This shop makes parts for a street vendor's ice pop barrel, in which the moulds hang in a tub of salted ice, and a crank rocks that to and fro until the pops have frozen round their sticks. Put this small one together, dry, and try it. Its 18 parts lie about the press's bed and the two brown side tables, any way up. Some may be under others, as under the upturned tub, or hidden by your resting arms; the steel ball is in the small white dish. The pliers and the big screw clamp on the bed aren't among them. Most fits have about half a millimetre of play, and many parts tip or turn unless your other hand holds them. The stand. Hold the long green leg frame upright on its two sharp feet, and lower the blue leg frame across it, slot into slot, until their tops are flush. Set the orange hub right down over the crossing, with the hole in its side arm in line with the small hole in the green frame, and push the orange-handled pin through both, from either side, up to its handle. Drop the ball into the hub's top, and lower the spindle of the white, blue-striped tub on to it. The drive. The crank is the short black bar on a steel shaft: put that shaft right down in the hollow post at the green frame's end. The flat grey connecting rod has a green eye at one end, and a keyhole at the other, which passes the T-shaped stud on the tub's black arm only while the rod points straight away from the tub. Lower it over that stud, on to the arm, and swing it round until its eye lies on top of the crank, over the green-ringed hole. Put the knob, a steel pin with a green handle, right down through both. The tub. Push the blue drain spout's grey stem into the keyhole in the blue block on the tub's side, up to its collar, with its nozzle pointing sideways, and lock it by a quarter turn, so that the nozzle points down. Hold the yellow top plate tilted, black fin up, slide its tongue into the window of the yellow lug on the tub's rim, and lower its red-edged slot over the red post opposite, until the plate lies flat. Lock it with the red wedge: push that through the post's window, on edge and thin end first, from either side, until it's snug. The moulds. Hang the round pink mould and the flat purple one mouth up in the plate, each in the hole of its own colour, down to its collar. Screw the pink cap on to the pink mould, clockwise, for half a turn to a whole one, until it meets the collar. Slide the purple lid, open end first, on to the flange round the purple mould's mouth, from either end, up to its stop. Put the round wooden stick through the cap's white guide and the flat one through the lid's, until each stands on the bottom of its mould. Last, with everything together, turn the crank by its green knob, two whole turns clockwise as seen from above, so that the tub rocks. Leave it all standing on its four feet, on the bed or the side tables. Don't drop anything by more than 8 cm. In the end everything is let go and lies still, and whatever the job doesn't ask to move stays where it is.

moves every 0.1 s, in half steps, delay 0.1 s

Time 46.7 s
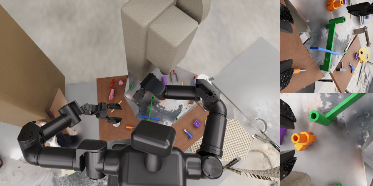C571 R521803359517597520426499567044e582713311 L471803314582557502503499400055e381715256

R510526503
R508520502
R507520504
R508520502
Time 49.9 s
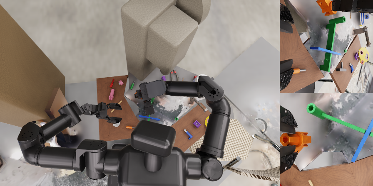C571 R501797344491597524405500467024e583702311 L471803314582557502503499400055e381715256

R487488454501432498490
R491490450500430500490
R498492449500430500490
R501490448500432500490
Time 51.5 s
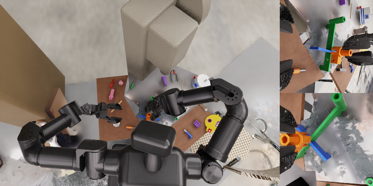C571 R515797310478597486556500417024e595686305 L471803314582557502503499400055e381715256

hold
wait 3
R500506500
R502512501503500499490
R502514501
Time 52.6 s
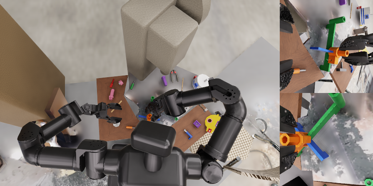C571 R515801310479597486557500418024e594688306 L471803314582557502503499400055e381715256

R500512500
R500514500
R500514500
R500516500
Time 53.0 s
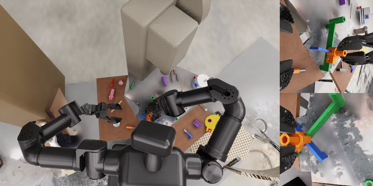C571 R515803310479597486557500418024e594689306 L471803314582557502503499400055e381715256

R500516500
R500512500
R500510500
R500506500
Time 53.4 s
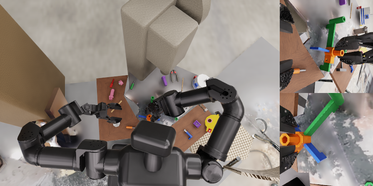C571 R515805310479597486557500418024e593690307 L471803314582557502503499400055e381715256

hold
hold
hold
R500500500500500500517
R500500500500500500517
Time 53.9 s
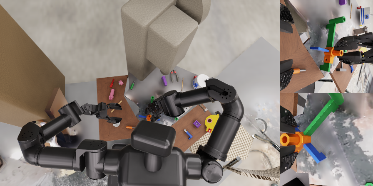C571 R515806310479597486557500418024e593691307 L471803314582557502503499400055e381715256

R500500500500500500515
R500500500500500500507
hold
hold
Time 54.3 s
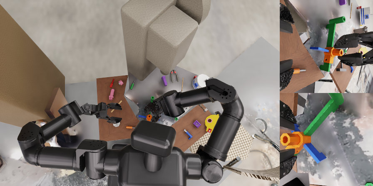C571 R515806310479597486557500418039e593691307 L471803314582557502503499400055e381715256

hold
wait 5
R509464505 L511518463503506524486
R517430511500502500500 L520536426503514549486
R519432515496528503500 L532530408503520557482
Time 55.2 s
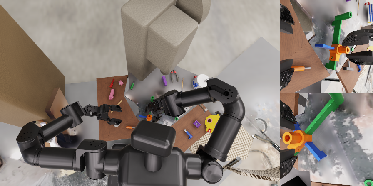C571 R517802310479597485557500418039e595689306 L472807309574568500501500400049e380714256

R518454508491550504500 L532530413505518557489
R523472504488562505500 L526512448503512531493
R521476503488566505500 L517498482502506508500
R525482500484568505505
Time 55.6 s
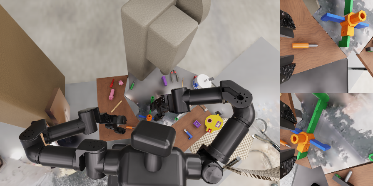C571 R521793311472595488523494403039e604685301 L476812296550586495491500400036e381717259

R525486500483566506505
R528488504483566506506
R530488503480566507500
R532490504477566508500
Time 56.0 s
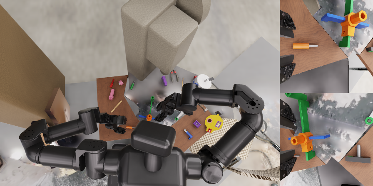C571 R526790311462592491475481405044e614689294 L476812296550587495491500400035e382717259

R533494502476566507500
R534498500473564508500
R536498501472564510500
R538500502469564510505
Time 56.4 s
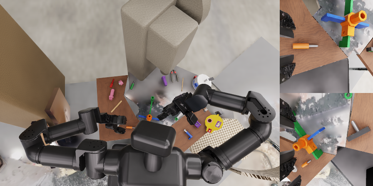C571 R532789311453588494437462432045e625693285 L476812296550587496491500400035e382717259

R537502500469564510505
R537506500467562509505
R536508497466560511500
R537508500464560512500
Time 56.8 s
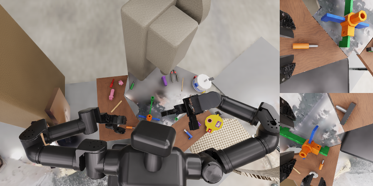C571 R539789311445583498419446477050e634698272 L476812296550587496491500400035e382717259

R538510498463560514500
R538514498461560513500
R536516497460558515500
R535516499460556515505
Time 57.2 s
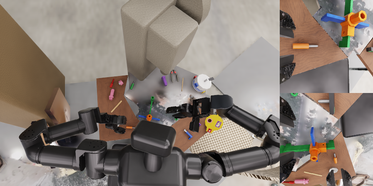C571 R545790311437577501426439527050e640703260 L476812296550587496491500400035e382717259

R536518497457554515505
R534522496456554514500
R533524498456552514500
R531526497455550516500
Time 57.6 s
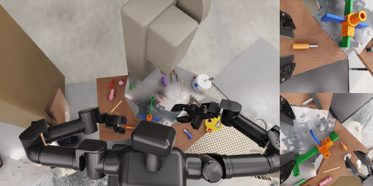C571 R552793311429571505452447570054e642707250 L476812296550587496491500400035e382717259

R531528497452550517500
R531532497449550518500
R530534496451548519500
R530538496449546518500
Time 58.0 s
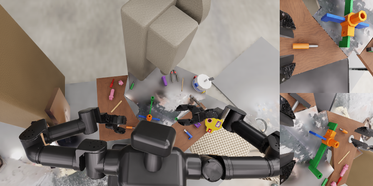C571 R557798311422562508489473596055e642709246 L476812296550587496491500400035e382717259

R528540495447544517500
R515526497470524509500
R505512496492506502500
hold
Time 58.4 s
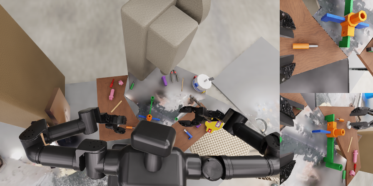C571 R561803310419558511513500599055e642710246 L476812296550587496491500400035e382717259

hold
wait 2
L509514500
L516528500
L517532494
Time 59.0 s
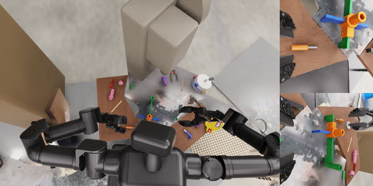C571 R561803310419557511513500599055e642710246 L478813297550587496491501400035e382719260

L509522491
L508518493
L507520495
L506518494
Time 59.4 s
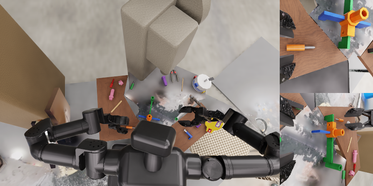C571 R561803310419557511513500599055e642710246 L480817296550587496491501400035e383723262

L503516495
L502512496
L503512495
L503512495
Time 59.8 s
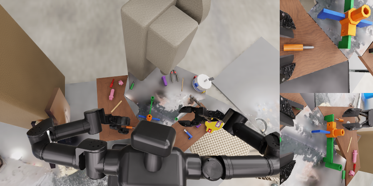C571 R561803310419557511513500599055e642710246 L481820296550587496491501400035e384725263

L504516493
L503512495
L500508496
L497504496
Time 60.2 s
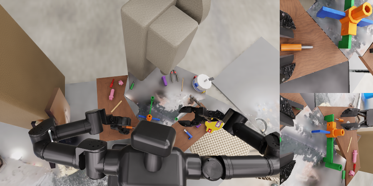C571 R561803310419557511513500599055e642710246 L482821296550587496491501400035e385727263

L497504496497500501466
L497502496497500501466
L497502496498500499474
L499502497498500499488
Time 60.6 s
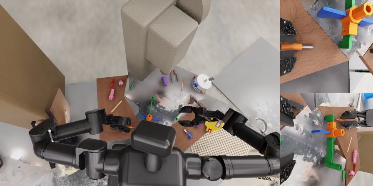C571 R561803310419557511513500599055e642710246 L482821296550587496491500400014e385727264

L497502496499498502488
L499502497500500500488
hold
hold
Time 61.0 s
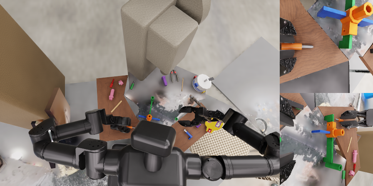C571 R561803310419557511513500599055e642710247 L482822296550586496491500400014e385727263

hold
hold
R460496498500500496500 L502474501
R420490497499502490500 L504446502504500500490
R391478495500500488493 L526452528532506495490
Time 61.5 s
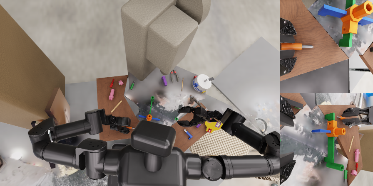C571 R557804310421560512515501599055e642710248 L482819295550587495491499400014e385726263

R388476496501500489493 L542476544555510491490
R390478492500498491491 L552492533558512491490
R393480491499498490494 L553496529558512491490
R395482495500498488500 L556498515539508492490
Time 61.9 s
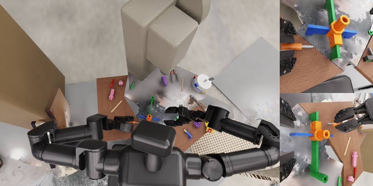C571 R536802310426566512517501598048e639708260 L489814305554581524486537408014e384726261

R394480494501498489500 L556500494519506494490
R437486495501498494500 L536496497508502498490
R478492495e487490525 L517496498
L505496503
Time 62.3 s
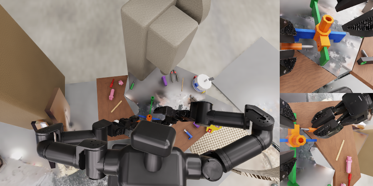C571 R520799309430570512517500599046e632706276 L497815305556576533484549414014e387733262

L504496502
L504496502
L504496502
L504496502
L504496502
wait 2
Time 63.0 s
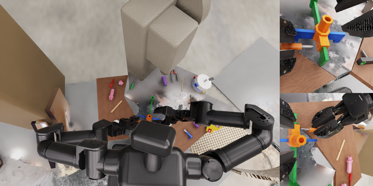C571 R520799309430571512517500599045e631705277 L497814305557575533484549415013e387733262

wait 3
R492510502
R484518505
R481520501
R484516500
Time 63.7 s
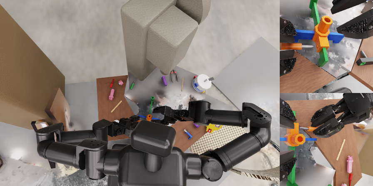C571 R518801310430571512517500599045e630706280 L497814305557575533484550415013e387733262

R487514499
R491508500
R491506500
R490508501
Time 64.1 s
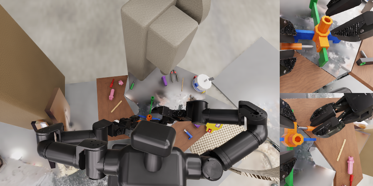C571 R516803310430571512517500599045e628708283 L497814305557575533484550415013e387733262

R488510500
R489510499
R492506498
R496502498
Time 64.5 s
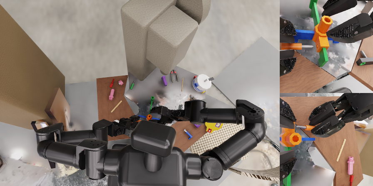C571 R514805311430571512517500599045e626709284 L497814305557575533484550415013e387733262

R498500499500502500460
R498500499500502500460
R498500495500500500464
R499500497500498500477
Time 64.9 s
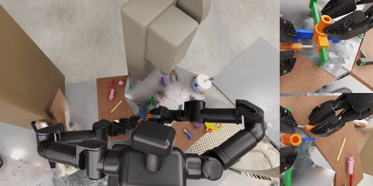C571 R514805311431571513518500598024e626709285 L497814305557575533484550415013e387733262

R499500497500500500477
R499500497500500500477
hold
hold
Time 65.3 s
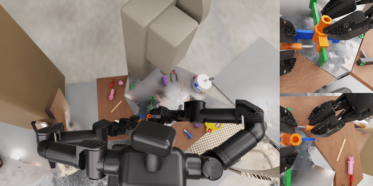C571 R514805311431571513518499598024e626709285 L497814305557575533484550415013e387733262

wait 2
L504500500501500498490
L511500501502500496490
L513502498
L511504497
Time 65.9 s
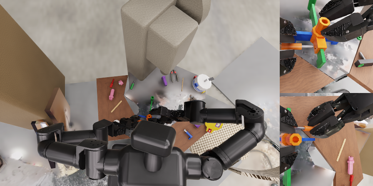C571 R514805311431571513517499598024e626709285 L499813306558574534485551415013e388734262

L507504495
L507502495
L511502492
L516500493
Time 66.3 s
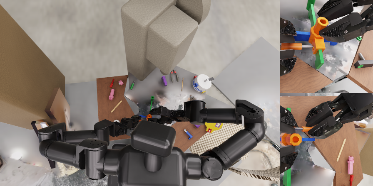C571 R514805311431571513518499598024e626709285 L500814306557574535486551415013e389736263

L500500500500500500490
L500500500
hold
hold
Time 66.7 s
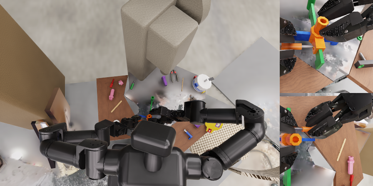C571 R514805311431571513518499598024e626709284 L500814306557574535486551415013e389736263

hold
L498500499
L496500500
L496500500
hold
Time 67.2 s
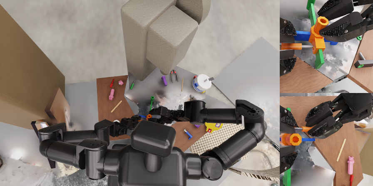C571 R514805311431571513517499598024e626709285 L500814306557574535486551415013e389736263

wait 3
L498502499
L498500495497502501490
L501500494
L504500497
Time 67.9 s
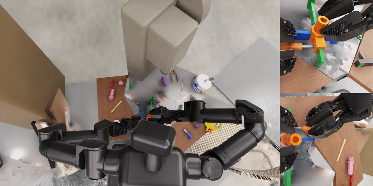C571 R514805311431571513517499598024e626709285 L499814306557575534485550415013e388736263

L508500498
L511500497
L514500496
L500500500
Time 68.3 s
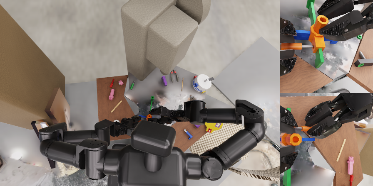C571 R514805311431571513517499598024e626709285 L500815306556575534485550415014e389736263

L500500500500500500490
hold
hold
hold
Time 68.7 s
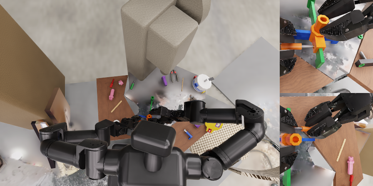C571 R514805310430571513517499598024e626709285 L500815306556575534485550415014e389737264

hold
L501498498
L498498499
L497496496
L497494496
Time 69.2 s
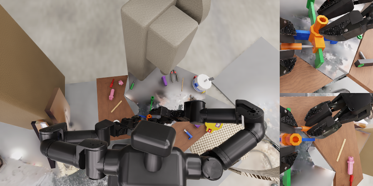C571 R514805310430571513517499598024e626709285 L500814306556575534485550415014e389737264

L499496497
hold
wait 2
L503500499
L505500498
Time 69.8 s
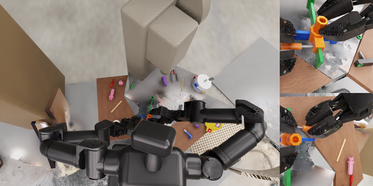C571 R514805310430571513517499598024e626709285 L500814305556575534485550415014e389736263

L508500498
L509500496
L508498498
L505498498
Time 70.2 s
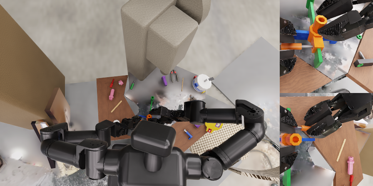C571 R514805310430571513517499598024e626709285 L500814305556575534485550415014e390737264

L505498498
L505498498
L505498498
L505500498
L507500499
L505500498
hold
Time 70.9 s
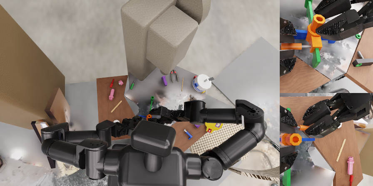C571 R514805310430571513517499598024e626709285 L501814305556575534485550415014e390738264

L504500500
L507500499
L505500498
L503500499
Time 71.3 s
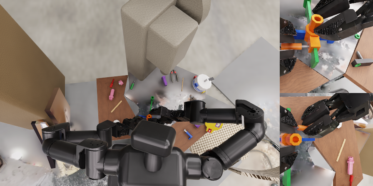C571 R514805310430571513517499598024e626709285 L502814305556575534485550415014e391739265

hold
L503500499
hold
L503500499
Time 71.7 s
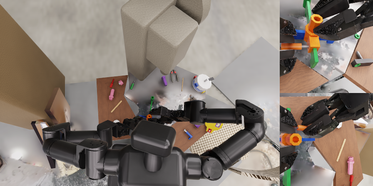C571 R514805310430571513517499598024e626709285 L503814305556575534485550415014e391740265

L502500501
L504500502
L506498501
L504498500
L503502499
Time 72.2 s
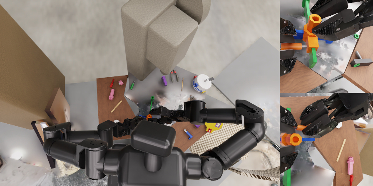C571 R514805310430571513517499598024e626709285 L503814304556575534485550414014e392740265

L505504498
L507504499
L504506502
L501506503
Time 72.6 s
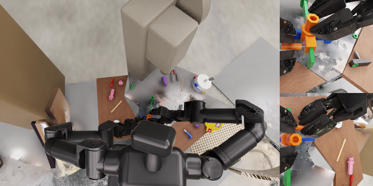C571 R514805310430571513517499598024e626709285 L505814304557575534485550415014e392741266

L502506501
L501506503
L499506502
L496506503
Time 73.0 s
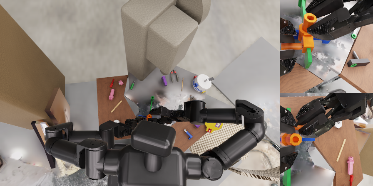C571 R514805310430571513517499598024e626709285 L506814304557575534485550415014e393742266

L496504503
L497504501
L497504501
L497504501
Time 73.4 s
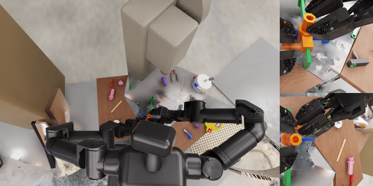C571 R514805310430571513517499598024e626709285 L506814304557575534485550415014e393743266

L498502499
L499500497
hold
L503504499
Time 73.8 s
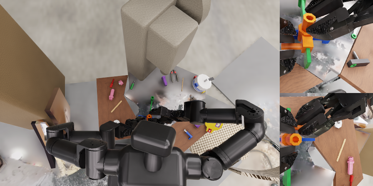C571 R514805310430571513517499598024e626709285 L506814304556575534485550415014e394743266

L505506498
L505504498
L502502496
L498500495
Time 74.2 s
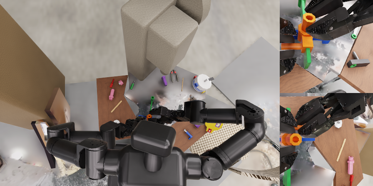C571 R514805311430571513518499598024e626709284 L507814304556575535485550415014e394744266

L497498494
L499500493
L505502496
L507504499
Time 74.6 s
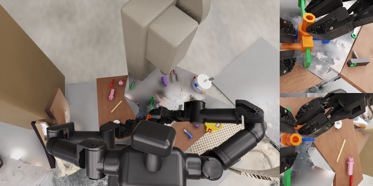C571 R514805310430571512517500599024e626709285 L506814303556575534485550415014e394743266

L507504499
L505500496
L499498493
L497496494
